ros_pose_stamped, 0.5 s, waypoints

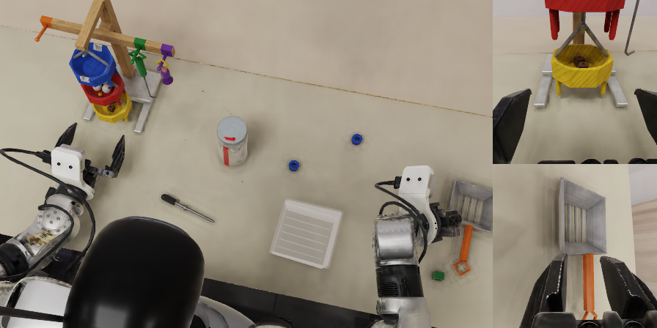R 305 -377 53, 47 -64 -61, -5 -71 70, 26. L 311 229 54, 99 -2 -12, -2 -100 -1, 82. Camera -22 -115 992, 34 8 -94, 24 -97 0
right_pose: {position: {x: 0.3052, y: -0.3774, z: 0.0533}, orientation: {x: 0.894, y: 0.068, z: 0.232, w: 0.376}}
right_gripper: {position: 0.0260}
left_pose: {position: {x: 0.3105, y: 0.2291, z: 0.0537}, orientation: {x: 0.749, y: -0.012, z: 0.662, w: 0.004}}
left_gripper: {position: 0.0817}

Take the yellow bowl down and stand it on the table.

right_pose: {position: {x: 0.3052, y: -0.3773, z: 0.0533}, orientation: {x: 0.895, y: 0.068, z: 0.231, w: 0.376}}
right_gripper: {position: 0.0257}
left_pose: {position: {x: 0.3712, y: 0.2278, z: 0.0491}, orientation: {x: 0.752, y: -0.006, z: 0.659, w: 0.001}}
left_gripper: {position: 0.0818}
